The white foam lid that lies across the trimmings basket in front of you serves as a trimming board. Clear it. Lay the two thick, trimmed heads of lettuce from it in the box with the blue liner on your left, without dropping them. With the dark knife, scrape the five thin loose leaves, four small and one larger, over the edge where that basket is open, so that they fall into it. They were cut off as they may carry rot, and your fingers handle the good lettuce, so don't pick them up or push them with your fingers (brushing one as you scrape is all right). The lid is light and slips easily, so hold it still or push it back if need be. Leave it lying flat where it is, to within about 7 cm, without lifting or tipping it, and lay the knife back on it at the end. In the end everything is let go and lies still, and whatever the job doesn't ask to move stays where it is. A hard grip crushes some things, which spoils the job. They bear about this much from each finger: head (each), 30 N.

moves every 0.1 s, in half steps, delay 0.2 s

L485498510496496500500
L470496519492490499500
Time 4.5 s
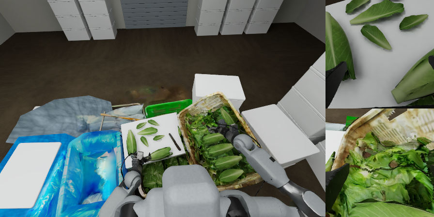C552 R585741402473557578594498534101e654701264 L455783364506560579600502491100e401746228

L431490547486478498500e476508576
L406490566480470496500e439478620
L387488580480468502500
L389494580478466500500
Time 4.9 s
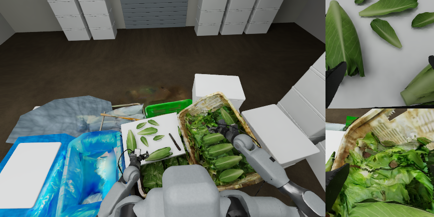C552 R585741402473557578594498534101e654701264 L446784368500568573600498502100e399747235

L419498562484476500500e470470595
L443496544490484501500e473466565
L476504518494494501500
L489500509
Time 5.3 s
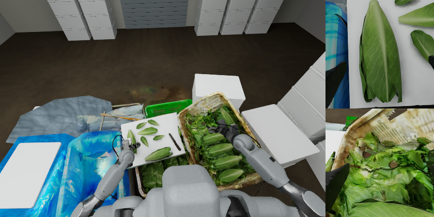C552 R585741402473557578594498534101e654701264 L427784381487579560597499523100e391742256

hold
hold
hold
hold
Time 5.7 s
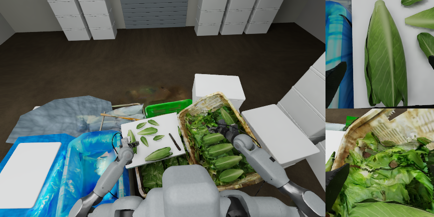C552 R585741402473557578594498534101e654701264 L426784382486579560597500523100e390741259

L497518506
L495536513
L493572523e495492513
L491596531e496492522
L485586525
L490562517
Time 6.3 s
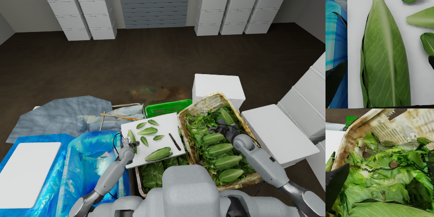C552 R585741402473557578594498534101e654701264 L425795387486578561597499523100e390741261

L499528510500498498494e496492514
L500510504500498498494e491486511
L498500502500500502487
L500502500500500500487
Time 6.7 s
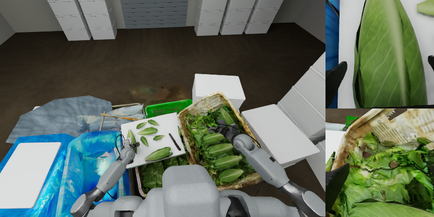C552 R585741402473557578594498534101e654701264 L423803390486579560597499524096e390741263

L502502498500500500487
L500500500500500500487
L500500500500500500487
L500500500500500500487
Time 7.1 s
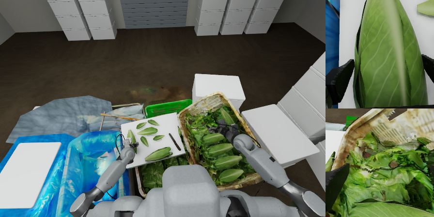C552 R585741402473557578594498534101e654701264 L423803390486579560597499524080e389740264

L500500500500500500487
L500500500500500500487
L498500500500500500487
L498500500500500500494
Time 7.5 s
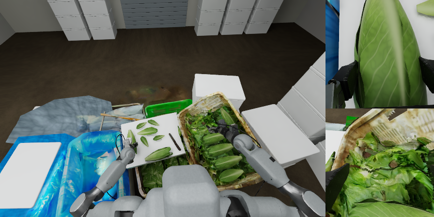C552 R585741402473557578594498534101e654701264 L424803390486579560597499523067e389740264

L500500500500500500494
L500500500500500500494
L500500500500500500504
hold
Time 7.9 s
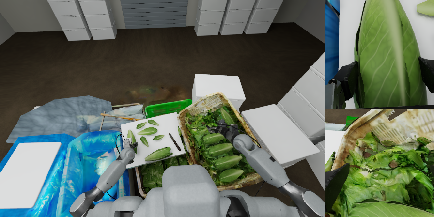C552 R585741402473557578594498534101e654701264 L424803390486579560597499523067e389739264

hold
L500482500
L500464500
L498422502e474454517
L497388506502498500500e467438525
L473400491504496502500
L459434469
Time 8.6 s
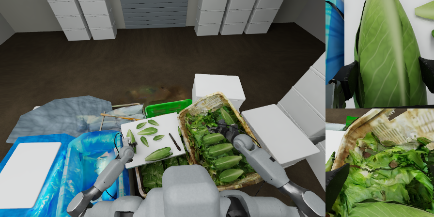C552 R585741402473557578594498534101e654701264 L422792388485580558597500525067e385732263

L422470437500496500500
L404486421e452316424
L389494411498496504500e468266442
L390498406496496504500
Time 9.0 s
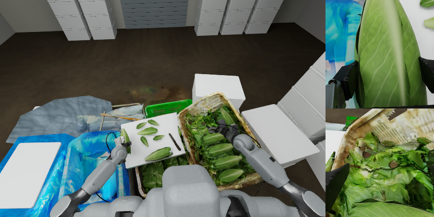C552 R585741402473557578594498534101e654701264 L409784378485579559596497527067e378707256

L388502403496494504500
L388504403496494504500e544316501
L390506402496496502500e548354503
L382506401496496504500
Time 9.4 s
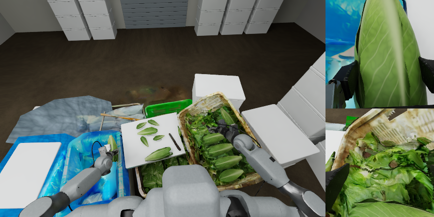C552 R585741402473557578594498534101e654701264 L389783361484580558595497530067e379668249

L380506400496492502500
L382500405496492502500
L387512413498492502500
L394528418498492502500
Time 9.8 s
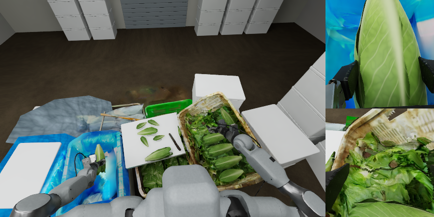C552 R585741402473557578594498534101e654701264 L367784342482581556595498533067e386650249

L426572440498492502500
L454606465498494502500
L488634485498496498500
L493638493498494500500
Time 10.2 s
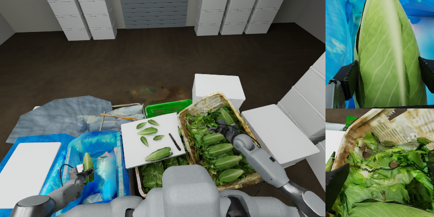C552 R585741402473557578594498534101e654701264 L352797330479582554593500537067e384656250

L496634500
L497626506
L491588505
L493556505
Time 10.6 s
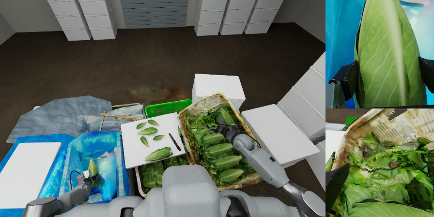C552 R585741402473557578594498534101e654701264 L352824329478583552592500539067e376677252

L491520507
L497504508
L497496506
L499496506
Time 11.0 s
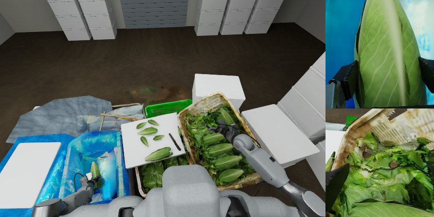C552 R585741402473557578594498534101e654701264 L351832328478583552592500539067e375687252

L499496506
L499496506
L499498506
L500498504
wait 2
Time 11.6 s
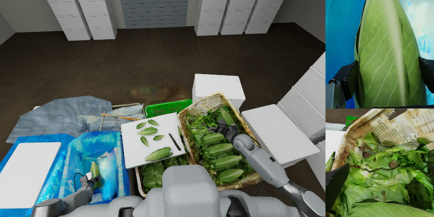C552 R585741402473557578594498534101e654701264 L351832329478582552592500539067e375688252

hold
L502506500
L502512500
L500514500
L496512500
L496514500
L498512498
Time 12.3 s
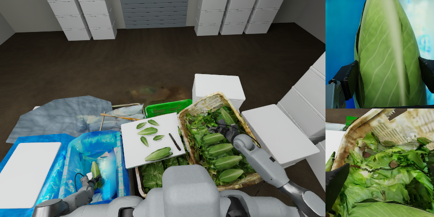C552 R585741402473557578594498534101e654701264 L351834329478582553592500539067e375689252

L500514498
L500500500
L500500500
hold
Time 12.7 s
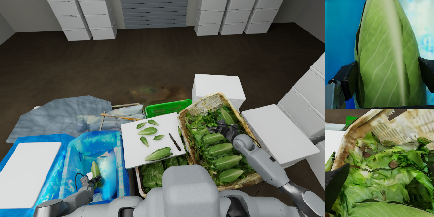C552 R585741402473557578594498534101e654701264 L350835330477581553592500539067e375691252

hold
L500502498500500500524
L500502498500500500523
L500502498500500500518
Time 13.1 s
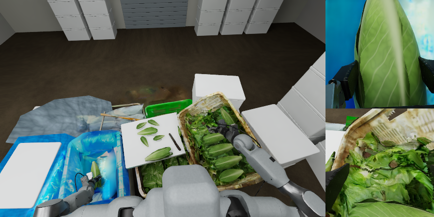C552 R585741402473557578594498534101e654701264 L351834330478582553592500539071e375691252

L502502498500500500505
hold
hold
hold
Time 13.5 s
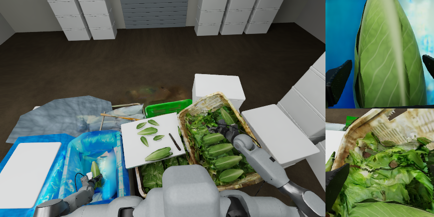C552 R585741402473557578594498534101e654701264 L351834330477582553592500539089e375689252

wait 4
L500484498
L500468498
L498424500500506502500
L500392500500512502500
L500370502498522502500
L504368500496530502500
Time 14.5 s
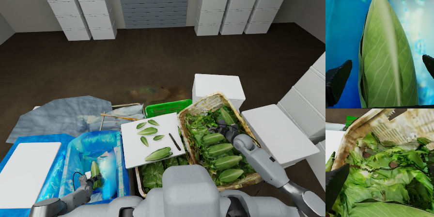C552 R585741402473557578594498534101e654701264 L350821330479581554593501536089e377678252

L510366503496536504500
L518368504495538506500
L553390512495540506500
L584412521496542504500
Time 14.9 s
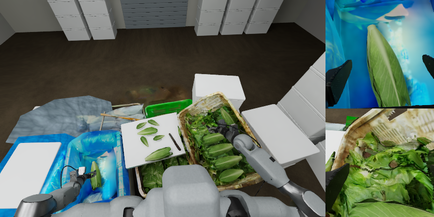C552 R585741402473557578594498534101e654701264 L353795330491583555599503511089e384655252

L619454531496540502500
L627478536498538504500
L641496535496536500500
L639498535496536502500
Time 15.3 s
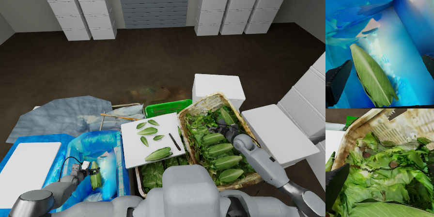C552 R585741402473557578594498534101e654701264 L373784335504585553598506483089e390643253

L639498537498536502505
L641500537498534502505
L639500537498534502505
L643498536496536500500
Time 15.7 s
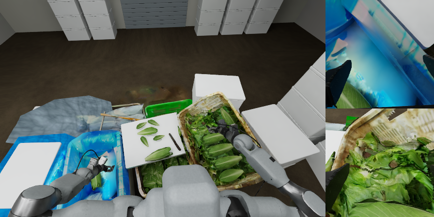C552 R585741402473557578594498534101e654701264 L399784342514586548591508460092e390643256

L641498535496536500500
L639498537498536502500
L639498537498536502500
L641496537498536502500e465582544
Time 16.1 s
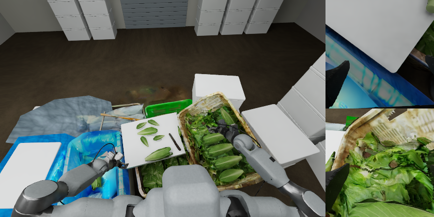C552 R585741402473557578594498534101e654701264 L426785348524588540579507439094e386650262

L641496539500536500500e480568570
L643496538500536500500
L639500535498536502505
L637502533496536502505
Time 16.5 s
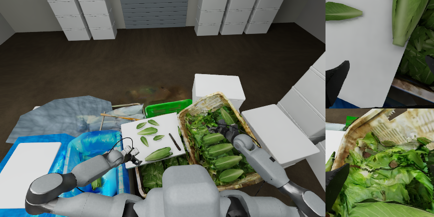C552 R585741402473557578594498534101e654701264 L450785354531589533564507423094e383660273

L629504532496534504500
L623504532498532504500
L590502526498524502500
L558500518498516500500
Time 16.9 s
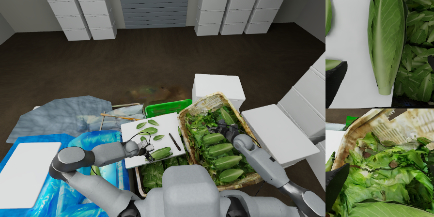C552 R585741402473557578594498534101e654701264 L479785361536591522541506409099e395656300

L525500513500506500500
L510498505
hold
hold
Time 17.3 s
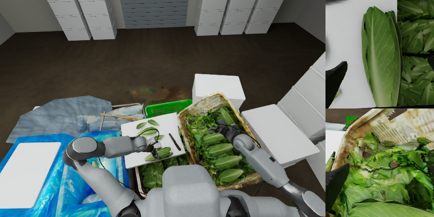C552 R585741402473557578594498534101e654701264 L486786363537591519535505406099e402656310

hold
L504518502
L504538504
L505572507500498500500
L507596511
L508586505
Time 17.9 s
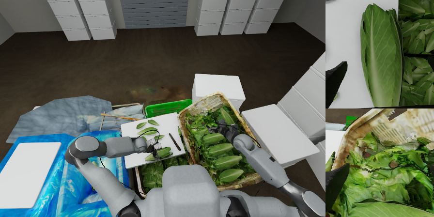C552 R585741402473557578594498534101e654701264 L487792364537591520536506407099e404659314

L506564505
L505528507500500500494
L502510502500500500494
L502500504500500500487
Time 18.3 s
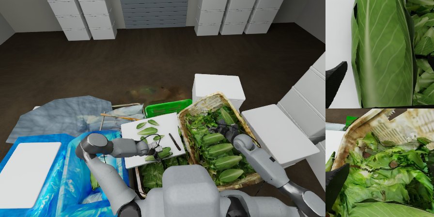C552 R585741402473557578594498534101e654701264 L488806364537591519536505407098e407667321

L502500504500500500487
L502498502500500500487
L502500500500500500487
L500500500500500500487
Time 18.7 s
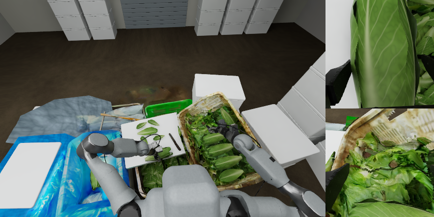C552 R585741402473557578594498534101e654701264 L488806365537591519536505407082e407668321

L500500500500500500487
L500500500500500500487
L500500498500500500487
L500500496500500500487
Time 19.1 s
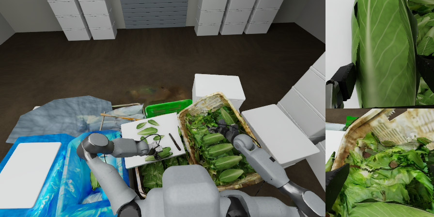C552 R585741402473557578594498534101e654701264 L488806366537591520536505407066e407668321

L500500496500500500494
L502500496498500500494
L500500498500500500494
L498500502500500500504
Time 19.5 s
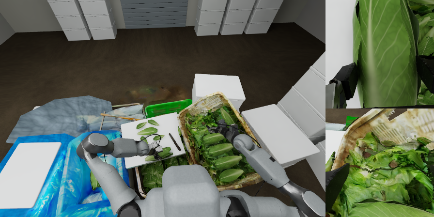C552 R585741402473557578594498534101e654701264 L488806365537591519536505407066e407668321

hold
hold
hold
L500482502
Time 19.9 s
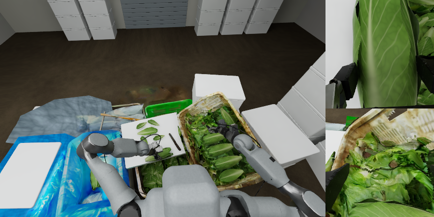C552 R585741402473557578594498534101e654701264 L488806365537591519536505407066e407667321

L500466502
L500424504502488500500
L500392504500476500500
L484398498502472496500
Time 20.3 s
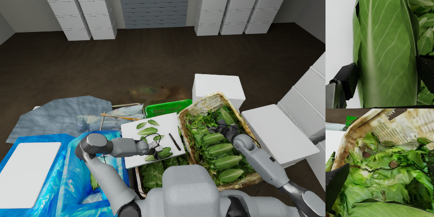C552 R585741402473557578594498534101e654701264 L487800364535592519540504408066e405664317

L461424492504470496500
L412466474500466498500
L387486466500464498500
L369498462498462500500
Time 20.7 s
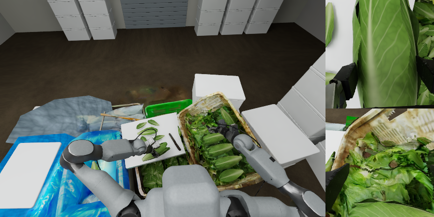C552 R585741402473557578594498534101e654701264 L478784363532591528559504419066e395658301

L374498460498462498500e442514369
L371496464500462498500e455516362
L367496463500460498500
L369496466500460498500
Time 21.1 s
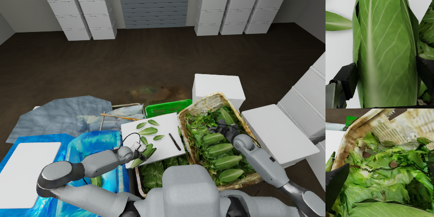C552 R585741402473557578594498534101e654701264 L451785355523591534578503438066e383660277

L373496468502460498500e517446419
L367494467502460498500e537410454
L355498460498462502500
L355502460498460502500
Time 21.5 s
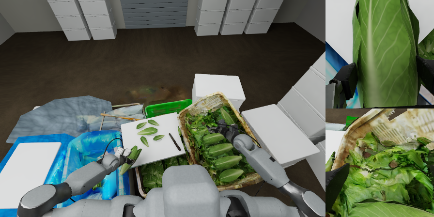C552 R585741402473557578594498534101e654701264 L426784348515590540592501462066e382657257

L357500464500460502500
L357502462498460500500
L357502462498460500500
L372528470500456502500
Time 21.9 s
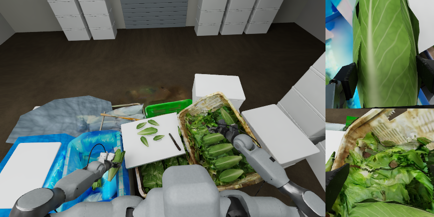C552 R585741402473557578594498534101e654701264 L399785340505591541599500488066e387647252

L392556474500454502500
L442598482498456498500
L469624491498458500500
L498636498500466498500
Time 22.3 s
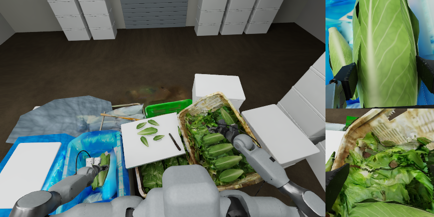C552 R585741402473557578594498534101e654701264 L377795335491591540598501520066e384654251

L502634502500472496500
L500622504500484498500
L495610506
L493576505
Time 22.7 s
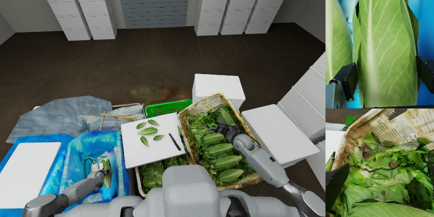C552 R585741402473557578594498534101e654701264 L378823334485592537592500538066e376679252

L492548503
L491518505502500502525
L493504505502500500525
L496498504502500500519
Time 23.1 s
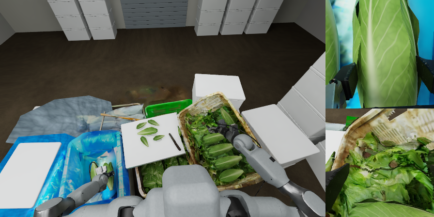C552 R585741402473557578594498534101e654701264 L378835334485592537592500539070e375693252

L496498502500500500505
hold
hold
hold
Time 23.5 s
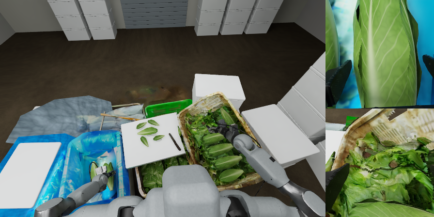C552 R585741402473557578594498534101e654701264 L378834334485592537592499539089e375693251

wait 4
L500482500
L500464500
L502422502
L506388503
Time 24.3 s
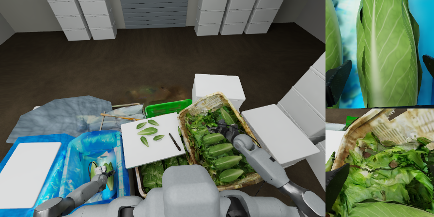C552 R585741402473557578594498534101e654701264 L377831334485592537592500539089e376687252

L504364504
L510362503
L523368509
L539374514498504500500
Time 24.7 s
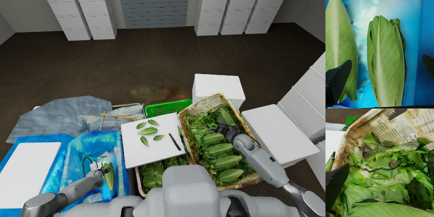C552 R585741402473557578594498534101e654701264 L376806335485591537592499540089e379666252

L578408537500504500494
L603436553502504500494
L634476561500506496489
L636492567502504498492
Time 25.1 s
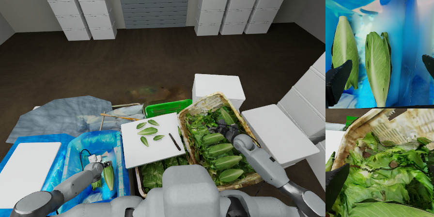C552 R585741402473557578594498534101e654701264 L388787340484592536592501539085e383657251

L644504566502504496489
L643502568503504494493
L639498569505502494490
L650494579507502493493e571794588
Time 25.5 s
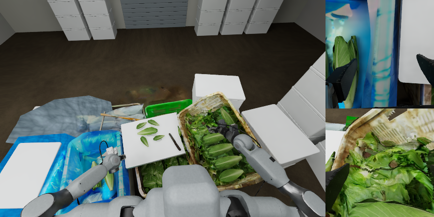C552 R585741402473557578594498534101e654701264 L412788351484592534593503537073e378689256

L668492585507506493490e561646645
L649496571502506496493
L635500555496500500491
L631502550494496499494e531408693
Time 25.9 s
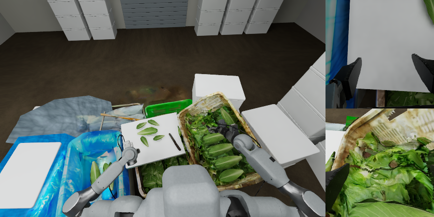C552 R585741402473557578594498534101e654701264 L441788364488592537593498537063e386728274

L633502551492494501493e555406693
L637502553492496501495e583418682
L629502550494496501493
L622506543492492499495
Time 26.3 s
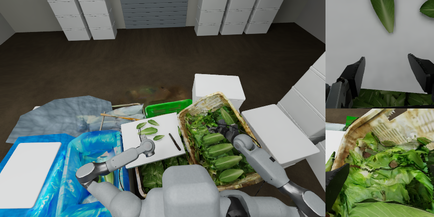C552 R585741402473557578594498534101e654701264 L469789373490595531591497541055e396718307

L631508538492492497493e615466607
L628506540492492499495e621470592
L628508540492492499493
L628512540492492497495
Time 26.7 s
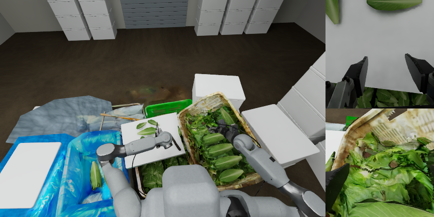C552 R585741402473557578594498534101e654701264 L496790380490597524589497546047e418711330

L611538538494492497495
L593562536496492498500
L554566524e569522512
L525554515e540514504
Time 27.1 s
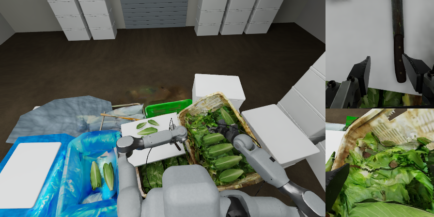C552 R585741402473557578594498534101e654701264 L519796388492598520587497550041e439713339

L503528508
L500512500
hold
hold
